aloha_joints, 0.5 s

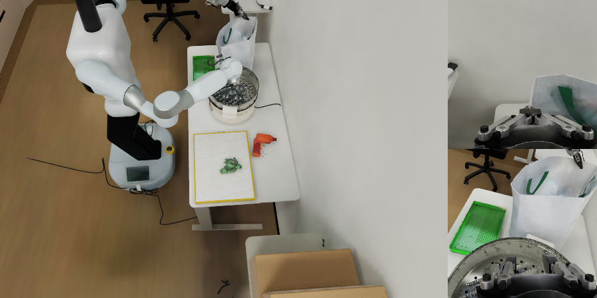R joints 27 57 -64 73 47 -11 -54, 583 42 317, 5 73 -68, 98 11 19, 40. L joints 123 42 -62 -75 -124 15 -9, 730 433 300, 73 1 -68, -1 -100 -4, 3. Camera 469 -1011 1415, 4 45 -89, 100 -8 0
[2.141, 0.726, -1.091, -1.303, -2.171, 0.263, -0.162, 0.03, 0.479, 0.989, -1.117, 1.265, 0.812, -0.191, -0.946, 0.44]

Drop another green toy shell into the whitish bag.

[2.141, 0.726, -1.091, -1.303, -2.171, 0.263, -0.162, 0.00, 0.606, 1.006, -1.242, 1.104, 0.527, 0.091, -1.316, 0.43]
